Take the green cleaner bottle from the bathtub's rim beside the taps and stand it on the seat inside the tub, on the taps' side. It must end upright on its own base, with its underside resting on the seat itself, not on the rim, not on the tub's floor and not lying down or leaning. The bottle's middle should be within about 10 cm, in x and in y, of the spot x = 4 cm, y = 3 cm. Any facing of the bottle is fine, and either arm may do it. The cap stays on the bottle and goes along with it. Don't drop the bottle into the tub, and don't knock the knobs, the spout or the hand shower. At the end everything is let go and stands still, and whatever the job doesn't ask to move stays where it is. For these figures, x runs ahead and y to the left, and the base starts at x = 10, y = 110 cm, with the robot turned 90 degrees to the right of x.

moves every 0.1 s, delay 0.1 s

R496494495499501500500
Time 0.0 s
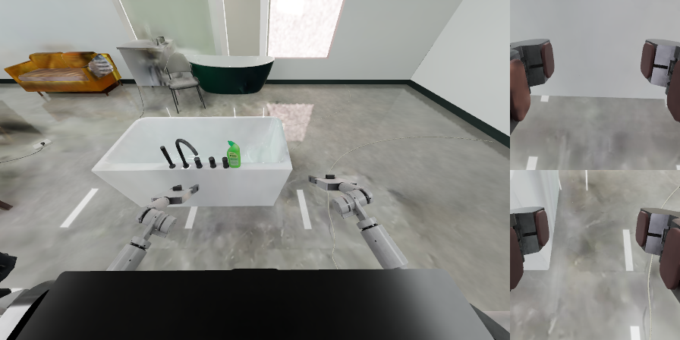C548 R602705417500568573600502499101e611647256 L386717406497565576600502503102e384650240 E500548

R491492488497502501500 L495504497
R484481479495504501500e506498505 L495504497
R476472472494505501500e505497510 L497502498
R473465469494504501500 L496502498
R472463467493505502500 L496503497
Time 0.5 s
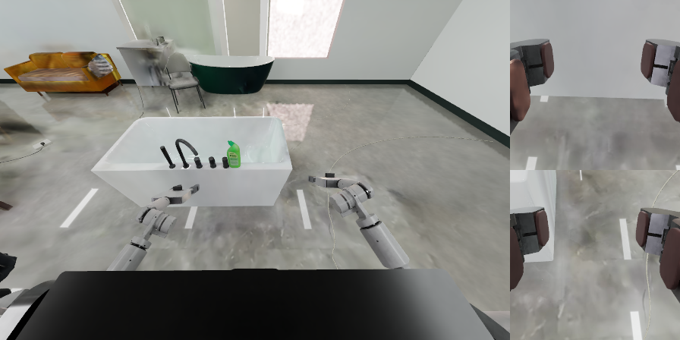C548 R597695407504574568600502492101e610646260 L387717406497565576600502503102e384650240 E500548

R469461467493506502500 L498502498
R468460468493506502500e472491532
R468460468493506502500e472487536
R470459469493505501500
R468460469493505502500
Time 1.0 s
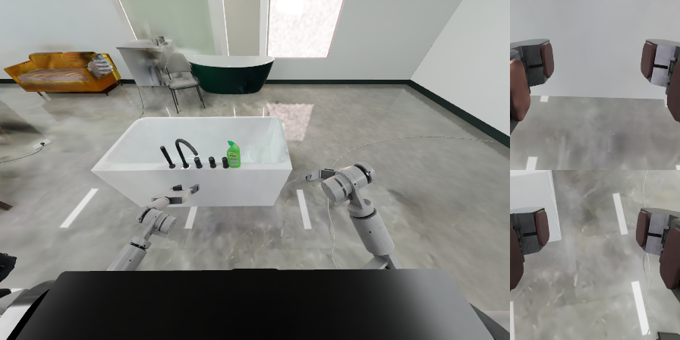C548 R584674388510583556598502479101e596641274 L386717406497565576600502503102e384650240 E500548

R468460468493506502500
R469460468493506502500e467471538
R469460469493505502500e471467537
R476465475495504500500
R478471479496504501500
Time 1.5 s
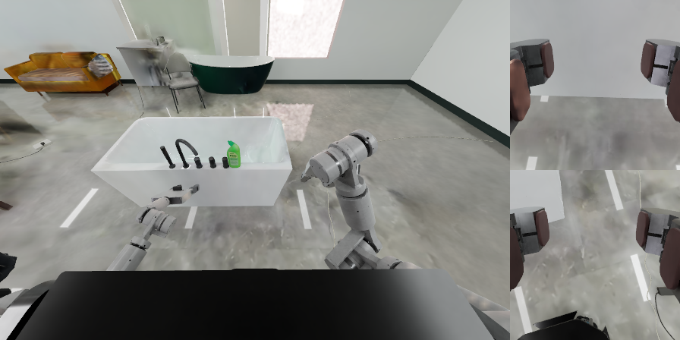C548 R570654371513589543595501468101e579628292 L386717406497565576600502503102e384650240 E500548

R484481484496503501500
R488488490497501501500e496486514
R494496495e504493509
R500499500
R498501499
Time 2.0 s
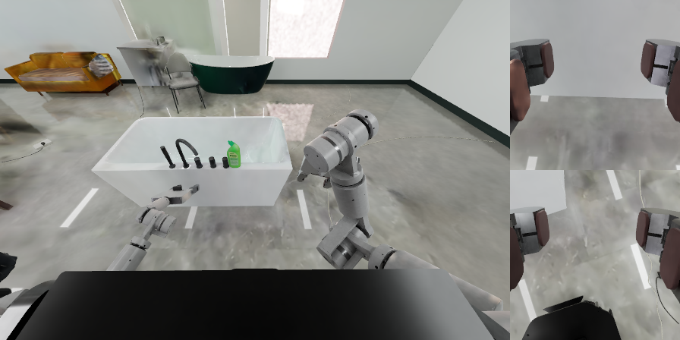C548 R564646365513591538594501465101e572620299 L386717406497565576600502503102e384650240 E500548

R498502498
R499502499
hold
B505501504
B509503508
B514504512
B517506515
B518507516
B518507518
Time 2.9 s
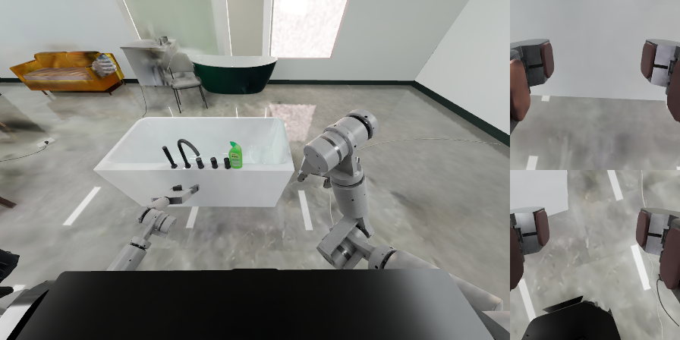C548 R565646365514591538594501465101e572620299 L386717406497565576600502503102e384650240 E500548

B518507518
B518507518
B518507518
B519507518
B519507518
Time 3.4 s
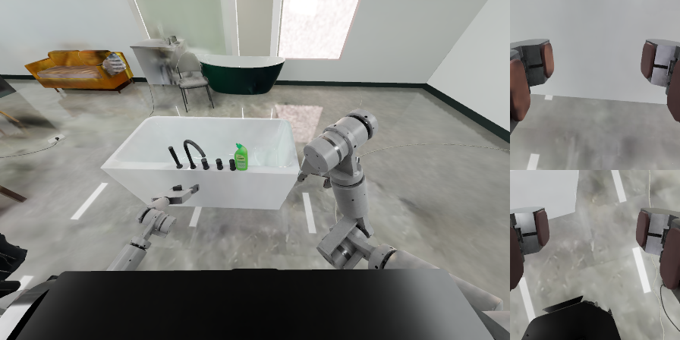C548 R565646365514591538594501465101e572620299 L386717406497565576600502503102e384650240 E500548

B519507518
B518507518
B518507518
B518507518
B518507518
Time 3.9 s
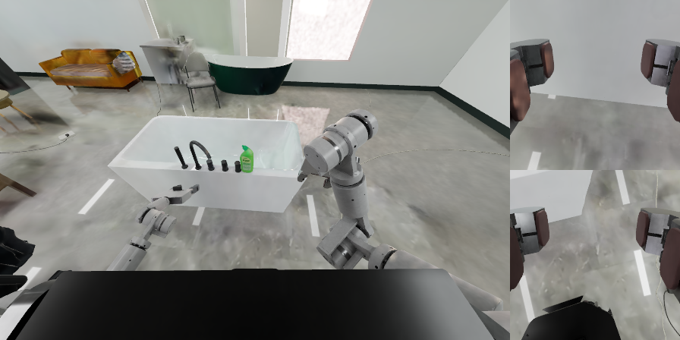C548 R565646365514591538594501465101e572620299 L386717406497565576600502503102e384650240 E500548

B518507518
B518507519
B518507518
B518507518
B519507518
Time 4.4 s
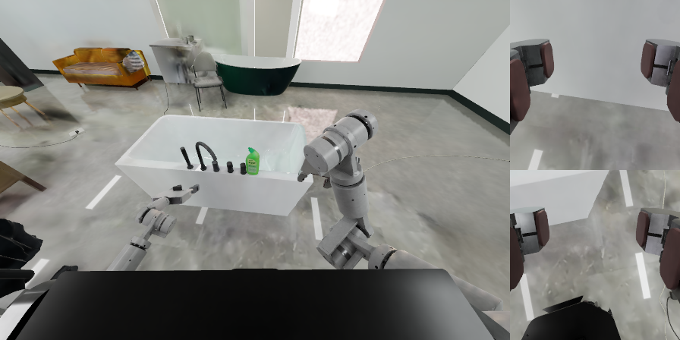C548 R565646365514591538594501465101e572620299 L386717406497565576600502503102e384650240 E500548

B519507518
B519507518
B518507518
B518507518
B518507519
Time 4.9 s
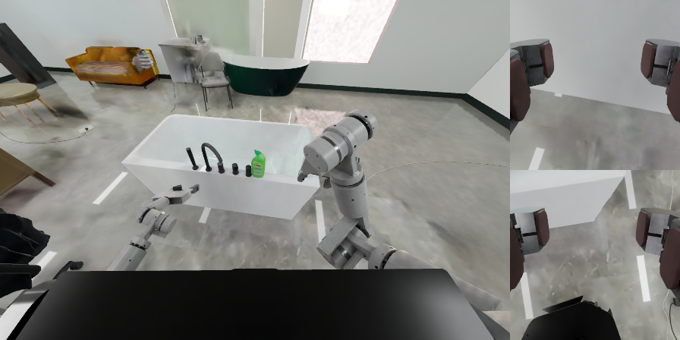C548 R565646365514591538594501465101e572620299 L386717406497565576600502503102e384650240 E500548

B518507518
B519507518
B519507518
B519507519
B518507519
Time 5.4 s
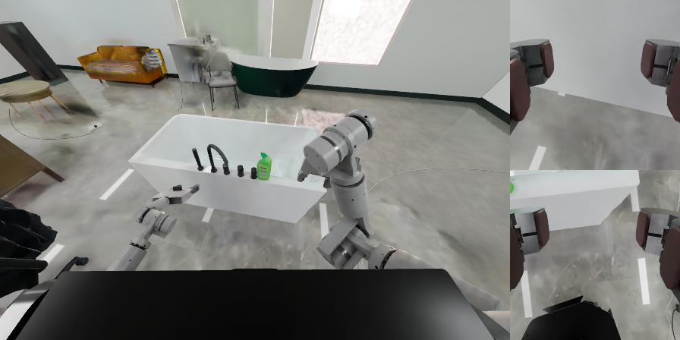C548 R565646365514591538594501465101e572620299 L386717406497565576600502503102e384650240 E500548

B518507518
B518507518
B518507518
B519507518
B519507519
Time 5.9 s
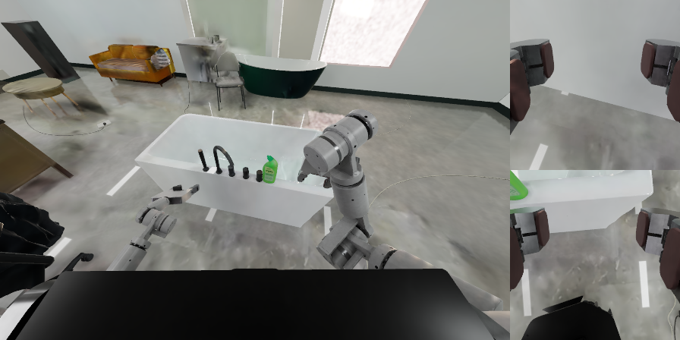C548 R565646365514591538594501465101e572620299 L386717406497565576600502503102e384650240 E500548

B519507518
B519507518
B518507518
B518507518
B518507518
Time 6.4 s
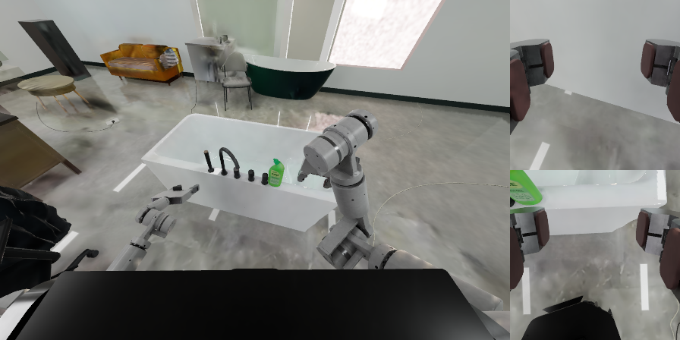C548 R565646365514591538594501465101e572620299 L386717406497565576600502503102e384650240 E500548

B518507518
B519507519
B519507519
B519507518
B519507518
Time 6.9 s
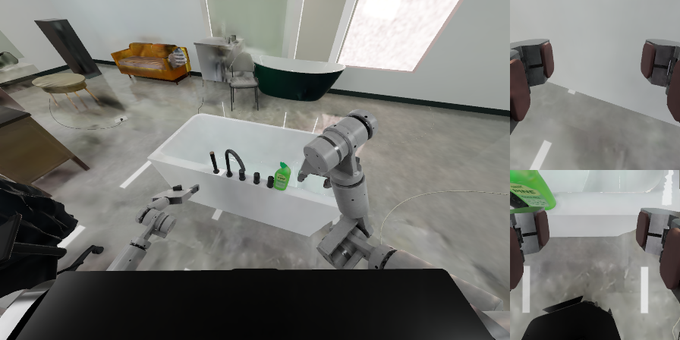C548 R565646365514591538594501465101e572620299 L386717406497565576600502503102e384650240 E500548

B518507518
B518507518
B518507518
B519507518
B519507518
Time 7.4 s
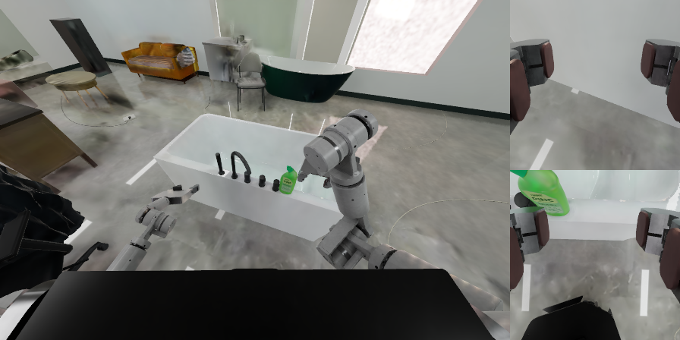C548 R565646365514591538594501465101e572620299 L386717406497565576600502503102e384650240 E500548

B519507518
B519507518
B519507518
B519507519
B518507519
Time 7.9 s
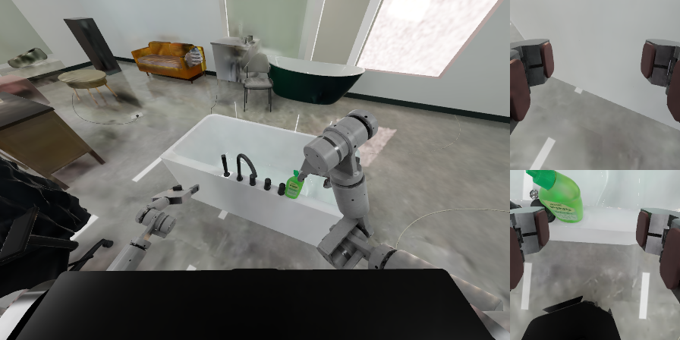C548 R565646365514591538594501465101e572620299 L386717406497565576600502503102e384650240 E500548

B518507518
B518507518
B519506518
B519506518
B519506518
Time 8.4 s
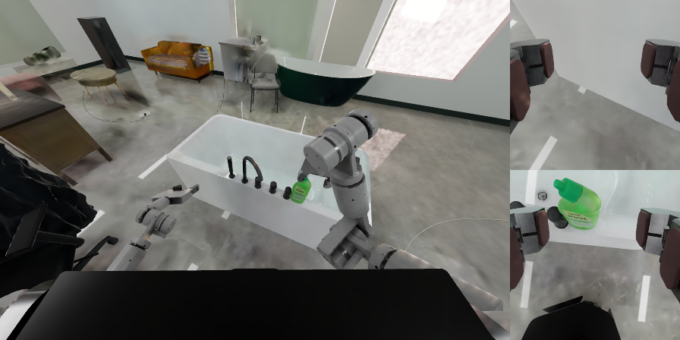C548 R565646365514591538594501465101e572620298 L386717406497565576600502503102e384650240 E500548

B514505514
B509504509
B505502506
hold
hold
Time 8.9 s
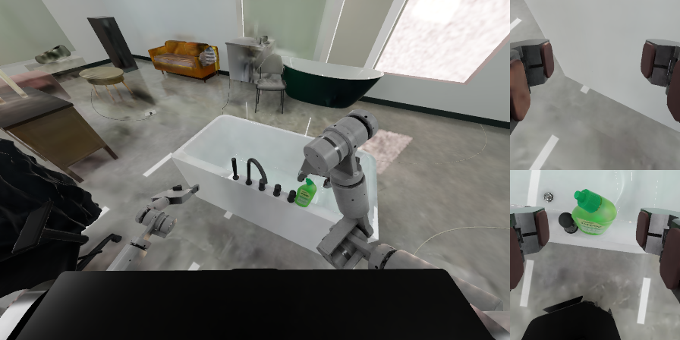C548 R565646365514591538594501465101e572620299 L386717406497565576600502503102e384650240 E500548

hold
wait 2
R501506504500501500500
R502512508499503500500
R505522513496507501500
R507529517494511502500e517499509
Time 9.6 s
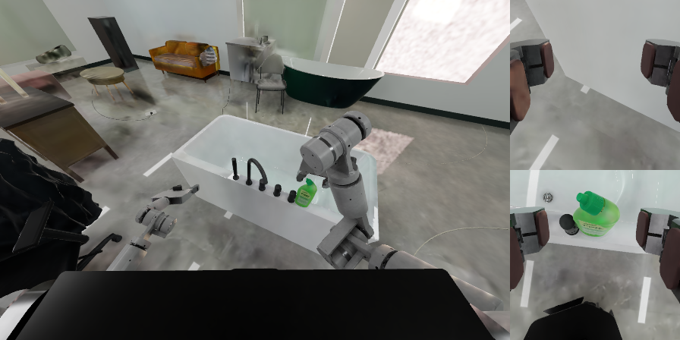C548 R565650367514592537593500462101e573621298 L386718406497565576600502503102e384650240 E500548

R507531515496508501500e524503506
R508529513499503500500
R504523507
R503516503
R502507501e513500503
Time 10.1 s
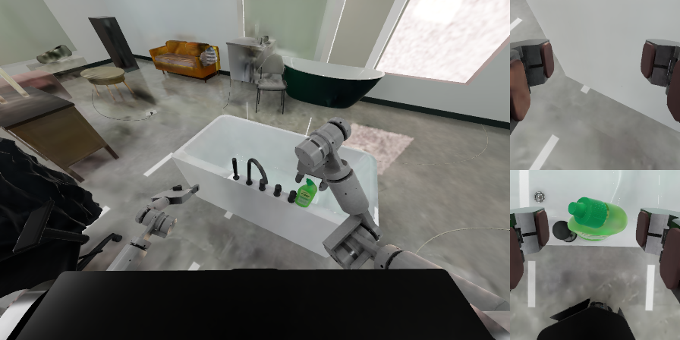C548 R567663374516594531589501454101e580623299 L386718406497565576600502503102e384650240 E500548

R501502500e512498505
R502499501
hold
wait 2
R502509503
R504519505500501500500
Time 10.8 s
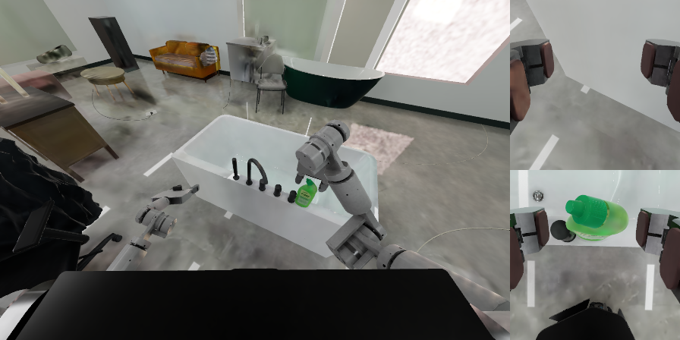C548 R567665374516594531589501454101e584624299 L386718406497565576600502503102e384650240 E500548

R505529503
R504535502499501500500e520511491
R503535500e521510492
R503532499
R502523498
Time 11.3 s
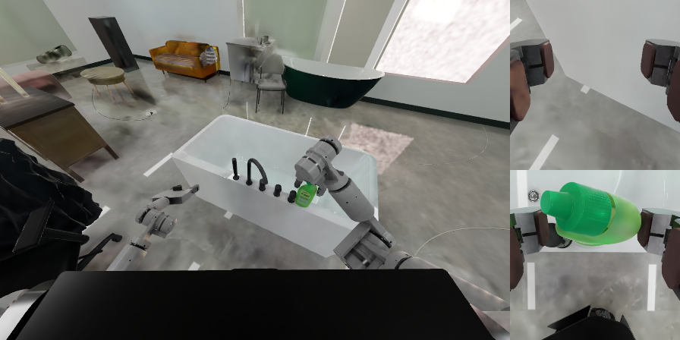C548 R569682376516594531588500452101e591629295 L386717406497565576600502503102e384650240 E500548

R501516498
R500508500
R500502499e506499502
Re505498503
hold
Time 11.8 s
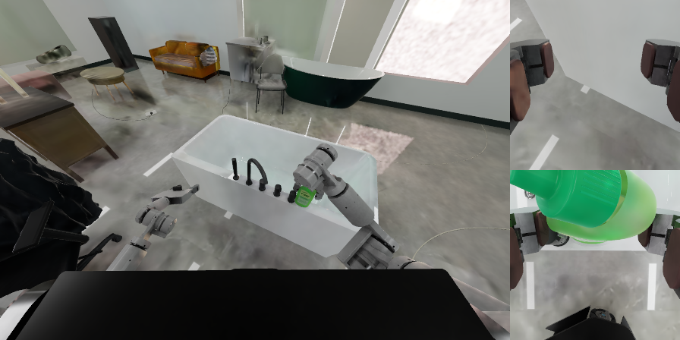C548 R569686376516594530588500452101e593631292 L386718406497565576600502503102e384650240 E500548

hold
hold
R500500500500500500460
R500500500500500500460
R500500500500500500460
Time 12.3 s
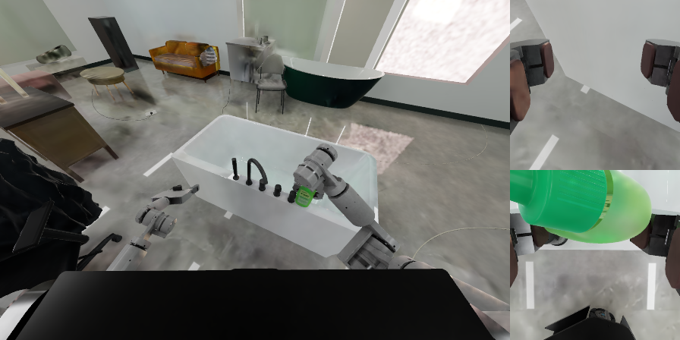C548 R569686375516594530588500452079e594631292 L386718406497565576600502503102e384650240 E500548

R500500500500500500460
R500500500500500500460
R500500501500500500460
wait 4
R500496500
R500492500
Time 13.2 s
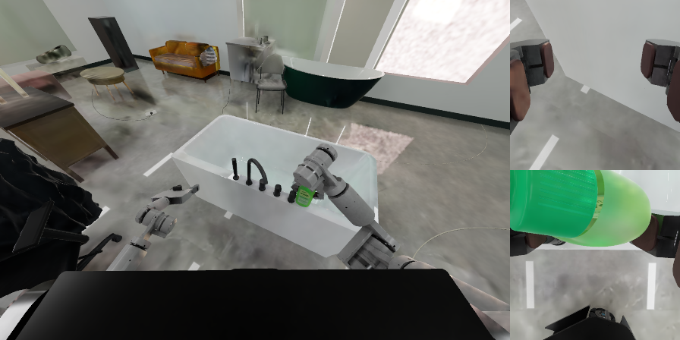C548 R569686375516594530588500452074e594631293 L386718406497565576600502503102e384650240 E500548

R500486500
R500481500
R499482501e503490512
R499486501e505491511
R501492502
